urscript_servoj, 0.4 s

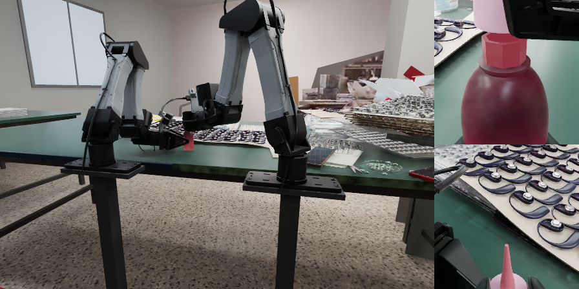R joints 55 108 32 64 12 3, 286 101 106, 71 67 -21, 68 -73 0, 19. L joints 7 126 25 71 81 30, 289 118 40, 25 -97 -7, -97 -25 2, 30. Camera -548 -216 227, 94 24 -22, 25 -97 0
servoj([0.9620, 1.8889, 0.5515, 1.1189, 0.2040, 0.0465]) # right
rq_move(207) # right
servoj([0.1273, 2.2034, 0.4308, 1.2329, 1.4212, 0.5195]) # left
rq_move(176) # left

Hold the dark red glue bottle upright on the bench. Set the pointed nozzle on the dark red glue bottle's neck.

servoj([0.9648, 1.9352, 0.5443, 1.1709, 0.2070, 0.0466]) # right
rq_move(241) # right
servoj([0.1272, 2.2034, 0.4308, 1.2314, 1.4226, 0.5196]) # left
rq_move(203) # left
